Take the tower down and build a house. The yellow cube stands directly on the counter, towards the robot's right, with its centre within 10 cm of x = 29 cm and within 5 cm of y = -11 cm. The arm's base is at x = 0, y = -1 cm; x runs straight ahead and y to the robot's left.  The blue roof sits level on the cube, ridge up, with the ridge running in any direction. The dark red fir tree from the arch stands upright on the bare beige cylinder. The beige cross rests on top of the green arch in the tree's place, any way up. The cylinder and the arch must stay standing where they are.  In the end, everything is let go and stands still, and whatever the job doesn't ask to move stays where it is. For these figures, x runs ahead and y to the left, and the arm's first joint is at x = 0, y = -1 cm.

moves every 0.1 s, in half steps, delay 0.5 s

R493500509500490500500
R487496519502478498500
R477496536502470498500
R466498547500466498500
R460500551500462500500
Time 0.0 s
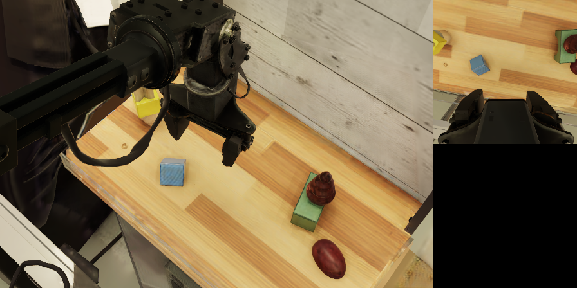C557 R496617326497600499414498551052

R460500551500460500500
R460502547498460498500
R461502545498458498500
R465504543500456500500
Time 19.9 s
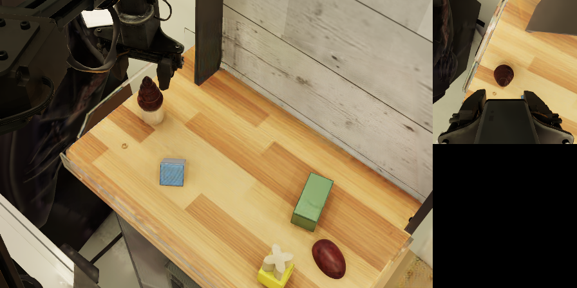C557 R478623352498600499404499527045

R545496438500510500500
R540496447502510500500
R540498449502512500500
R544502444502514498500
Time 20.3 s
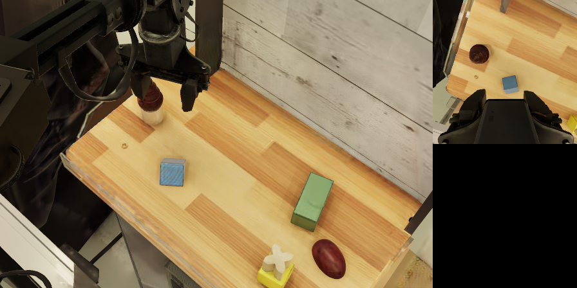C557 R486620342498600498405499531045

R537502455502512498500
R534504453502512500500
R540508445502514500500
R529504460500512500500
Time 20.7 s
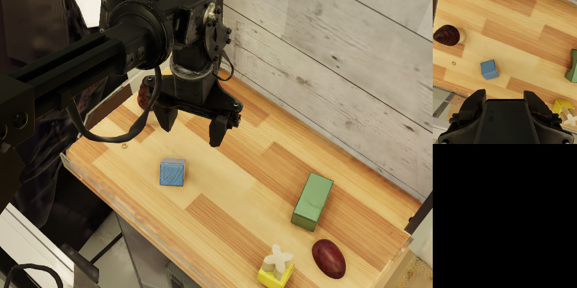C557 R493620331497600497407499536045

R529504464502510498500
R534508453502510498500
R538512447500516500500
R536512449502516498500
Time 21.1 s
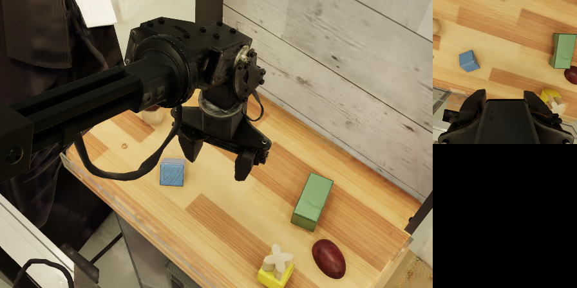C557 R500622321497600498409499542045

R532514453502512498500
R527514458500510500500
R516508475500506502500
R514510479498504502500
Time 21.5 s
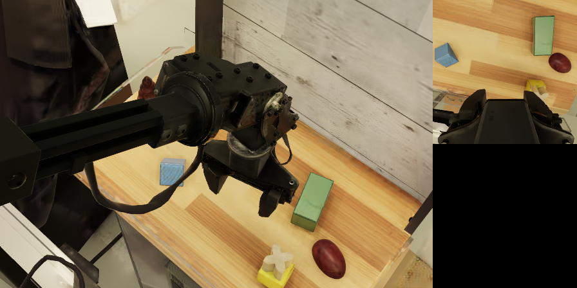C557 R506624313497600498413499548045

R514512479
R512514479500504500500
R507508485
R503510492
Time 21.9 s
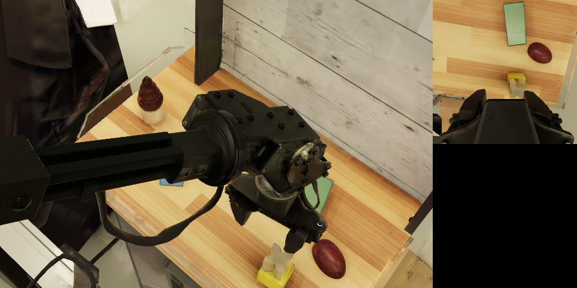C557 R512626305499600499416499554045

R504512494
R502516494
R502510494
R502510494
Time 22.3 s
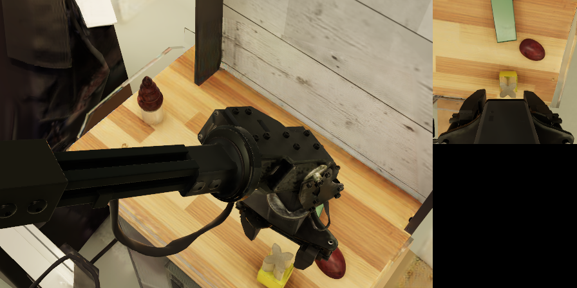C557 R514628302499600499417499555045

R502514496
R500510496
R502504496
hold
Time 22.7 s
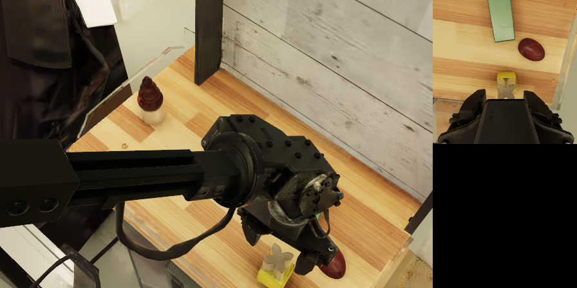C557 R515630302499600499417500555045

hold
hold
hold
hold
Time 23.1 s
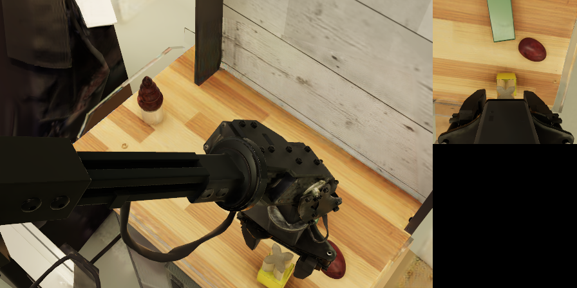C557 R515632302499600499417500555045

hold
hold
hold
R498508500
R498516500
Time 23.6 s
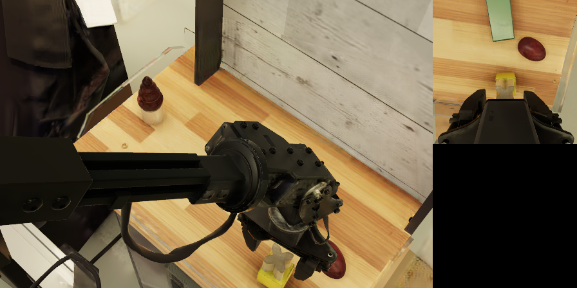C557 R515632301499600499417500556045

R498514500
R498514500
R498516500
R496516500
R496510500
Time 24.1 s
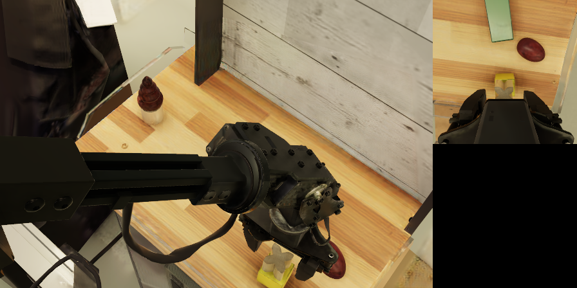C557 R515633301499600499417500556045

R498510500
R498512500
R498510500500500500460
R496504500500500500460
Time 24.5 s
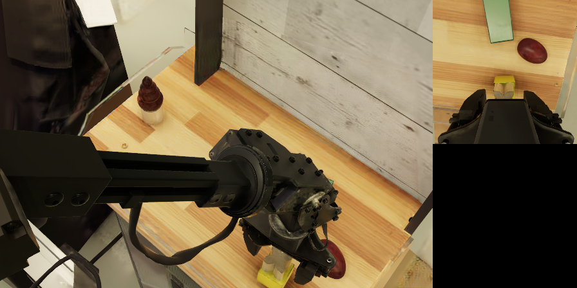C557 R515636301499600499417500556045

R498502500500500502469
R498502500500500502477
R496500500498500500477
R498500500498500500477
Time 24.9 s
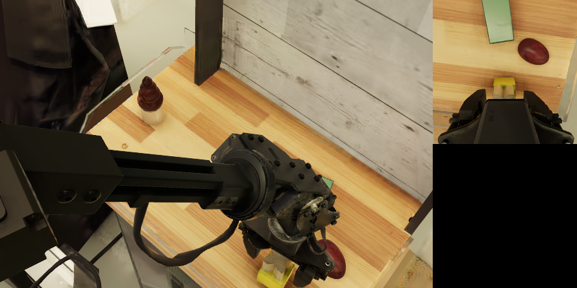C557 R515638301499600499417500556038

hold
hold
hold
hold
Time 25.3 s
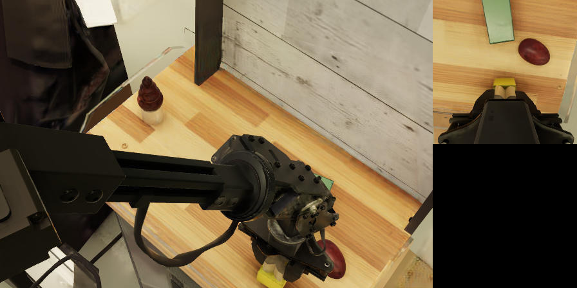C557 R515638301499600500417499556023

R498490500
R500482502
R511478517
R521476534
R532480552
R531488558
R529494556
R528496554
R526498548
R521500542
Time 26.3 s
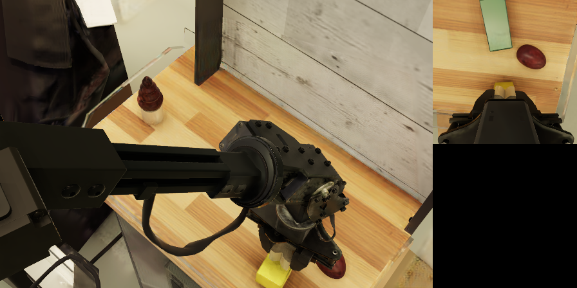C557 R518635305498600500418499558024

R512500527
R510502521
R510504521
R510504521
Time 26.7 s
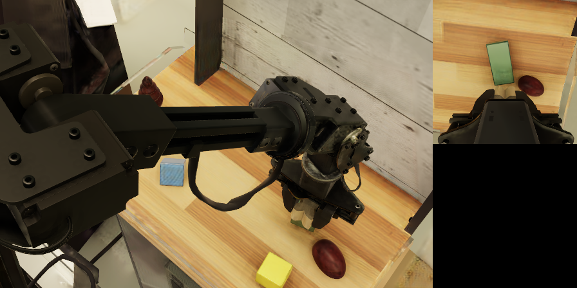C557 R524633316499600500418499557024

R505502512
R502504506
R502510504
R502512506
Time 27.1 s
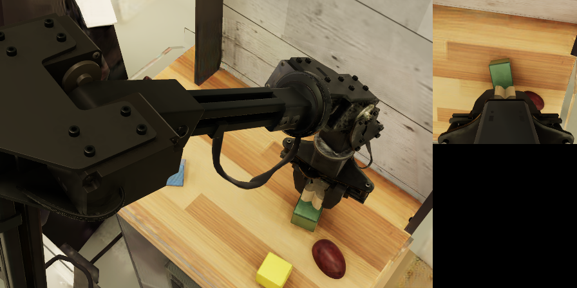C557 R527634321498600500418499557024

R502512506
R502512506
R502506506
R502502506
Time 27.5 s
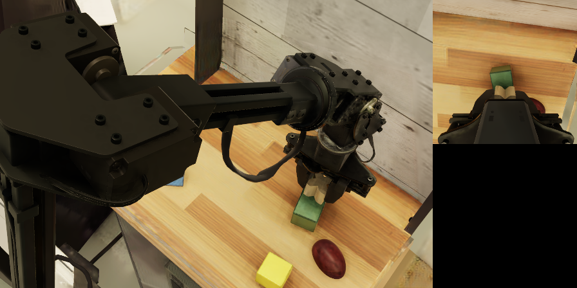C557 R528635323498600499418499557024

R502500506
R502500504
R502500504
R502498506
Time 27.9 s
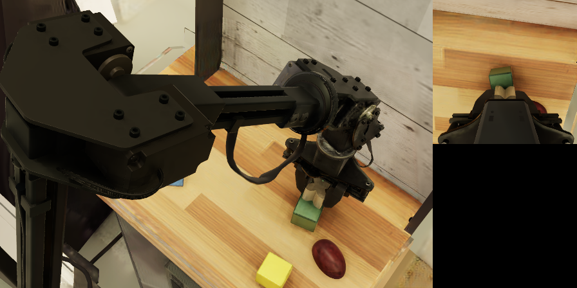C557 R528638323497600499418498557024

hold
hold
R500500502500498498514
R500500502500498498509
R500500500500500498506
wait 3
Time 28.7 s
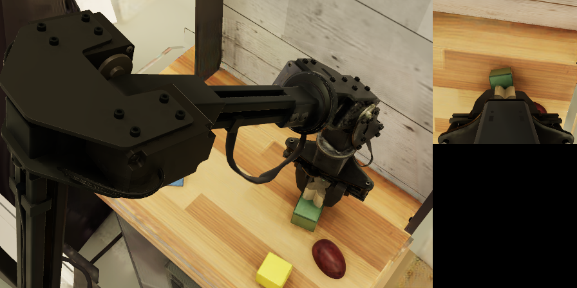C557 R528638323498600499418499557024

R500482500500500500519
R500466500502500500519
R496462498500500502510
R494454500
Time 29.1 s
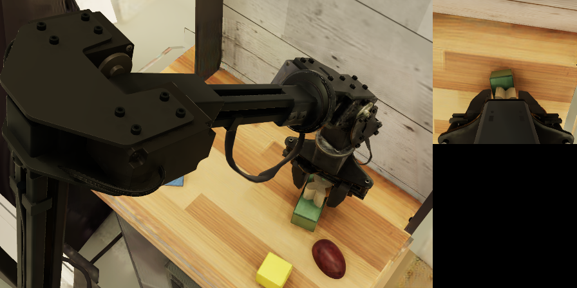C557 R528638323499600499418499557032

R470462506500498500500
R447472512500494500500
R429486518500486500500
R423498514498482502500
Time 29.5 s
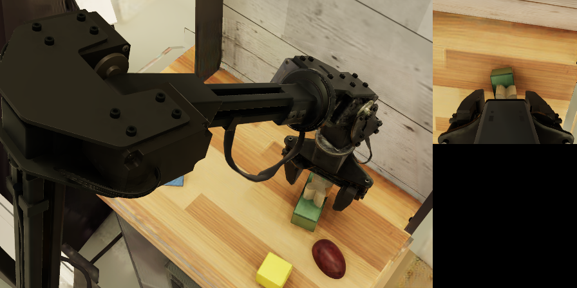C557 R527636323498600498418499557050

R443498511498486502500
R445500512500482500500
R437504513502476500500
R453504510500482500500
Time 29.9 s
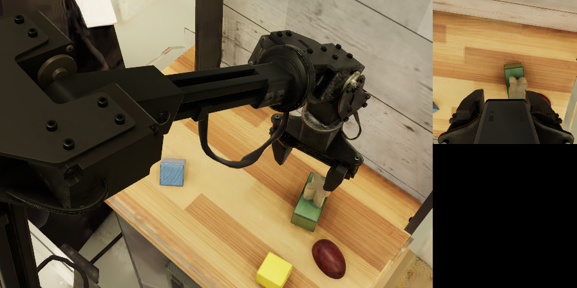C557 R522630326499600500416499555050

R455504512500480500500
R445508512502472500500
R437512513502468500500
R441512513500468500500
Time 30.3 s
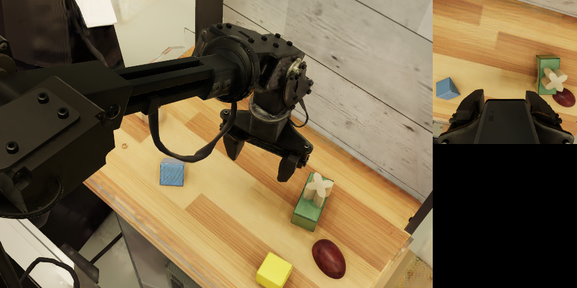C557 R509630328498600498410499544050

R447512512500470500500
R453512510500474500500
R470508504500484500500
R478508504500490500500
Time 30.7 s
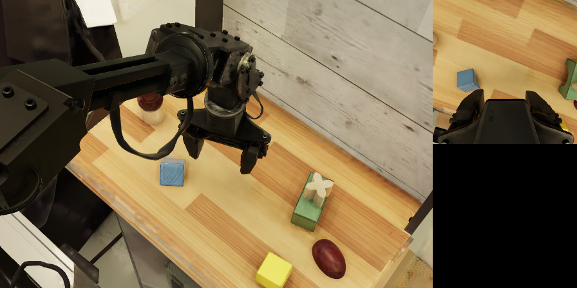C557 R499632331498600498405499530050

R478512504500492500500
R478512504500492502500
R486514499
R494516498
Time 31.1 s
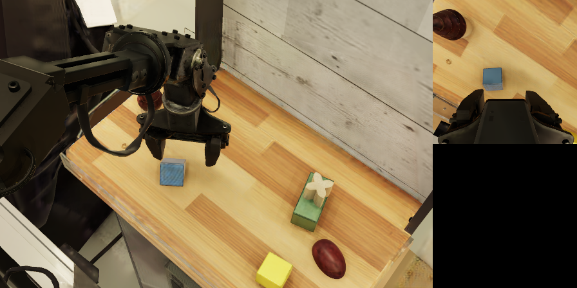C557 R489635333498600497401499513050

R496520496
R496514496
R496514496
R498516496
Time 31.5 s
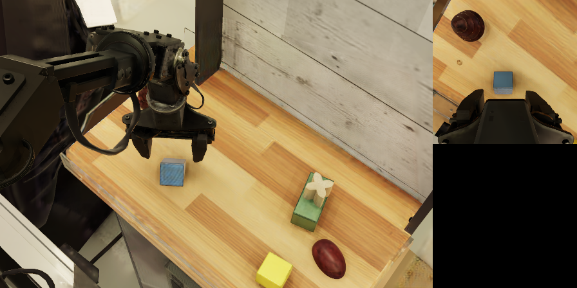C557 R486636335499600499400499508050

R498512496
R496506496
R496502496
R498502496
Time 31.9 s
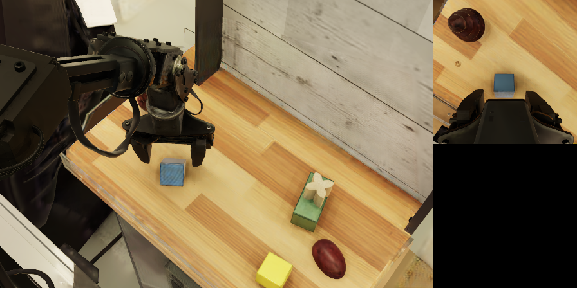C557 R485638335500600499400500507050

R498504498
R496504498
R498502498
hold
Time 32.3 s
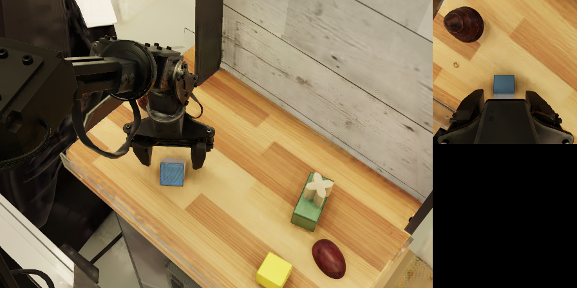C557 R485640334499600499400499507050

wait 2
R500510498
R500516498
R500514498
R500512498
R500512500
R498514500
R500514500
R500514498
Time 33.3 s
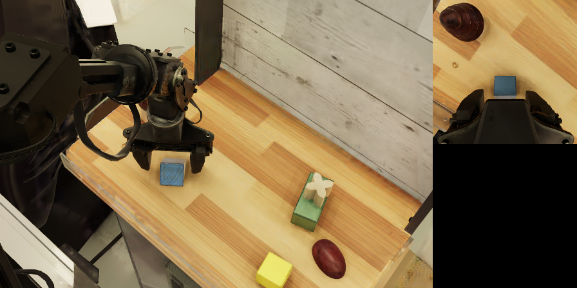C557 R485642334499600498400499507050

R500508500500500500460
R500502500500500500460
R500500500500500500463
R500500500500500500472
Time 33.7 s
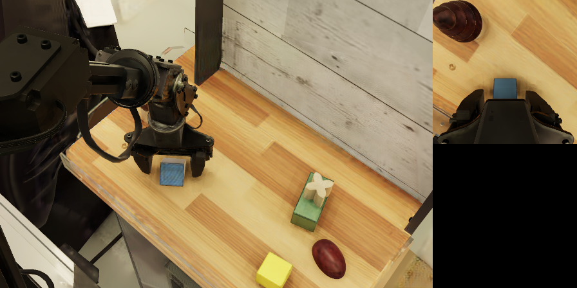C557 R485645334499600499400499507050

R500500500502500500472
R500500500500500500472
hold
hold
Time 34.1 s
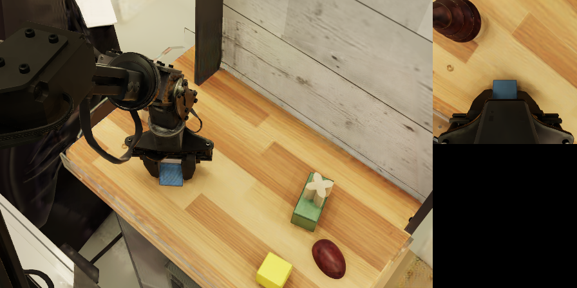C557 R485646334499600498400499507028

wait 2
R500490500
R502478500
R517470481
R531464465500504500490
R544466452500512500490
R554472446500516498490
R543478454500514498490
R543480454500518500490
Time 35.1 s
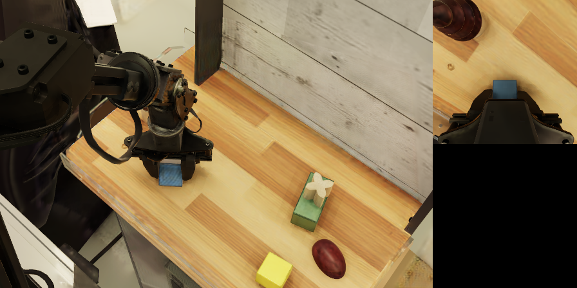C557 R485645334499600498400499505028

R548480446498524500490
R539486457498520500490
R537488459498522500490
R542484451498528500490
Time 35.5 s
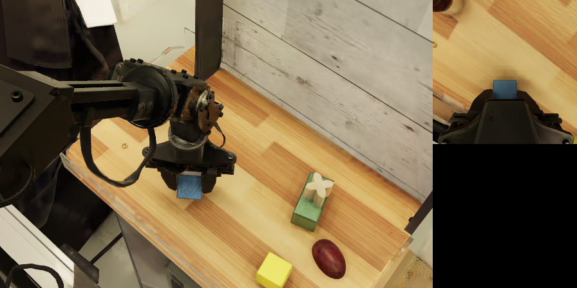C557 R492640326499600499401499511028

R546484444500530500490
R544488446500530500490
R540492451498528500490
R535492457498524500490
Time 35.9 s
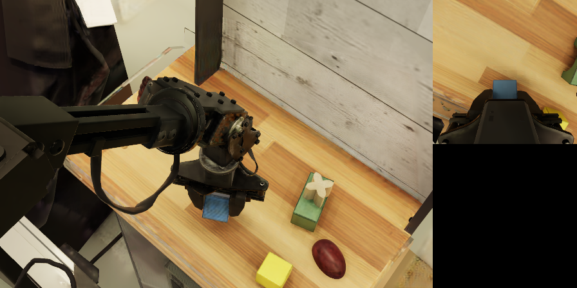C557 R500637318498600499403499523028

R524494472498514500490
R518498474498510502490
R520500478498508500490
R520500478498508500490
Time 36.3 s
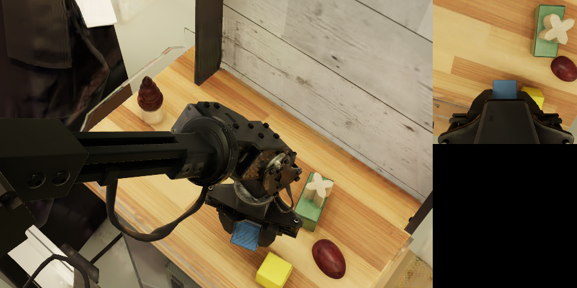C557 R508636309498600500409499541028

R513500485
R507504491
R506508496
R506512496
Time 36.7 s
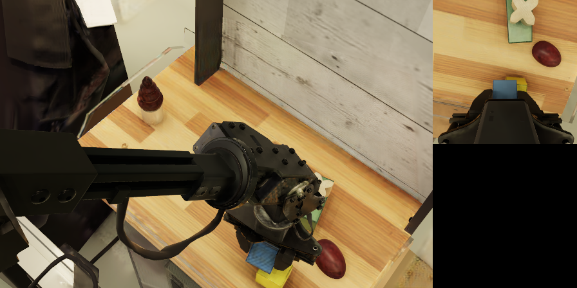C557 R512635303498600500413498550028

R508508495
R506508494
R506510496
R506508496
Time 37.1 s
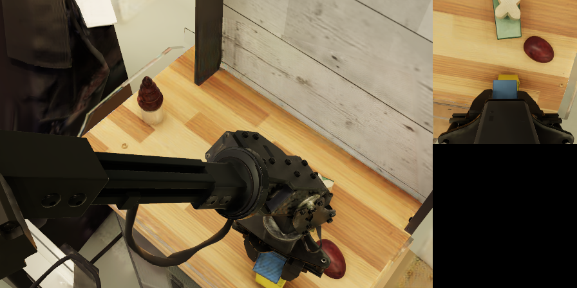C557 R513636301497600499415498552028

R504504496
R504500496
R504500496
R504500496
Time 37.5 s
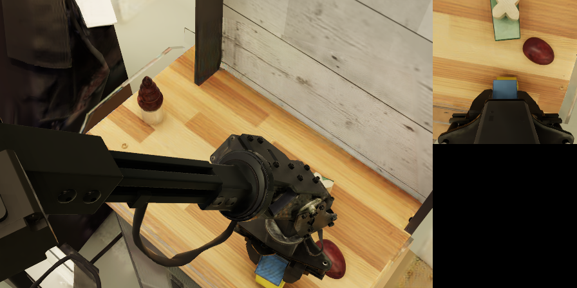C557 R514638301498600499415498552028

R504500496
R502500496
hold
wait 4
R500500500500500500514
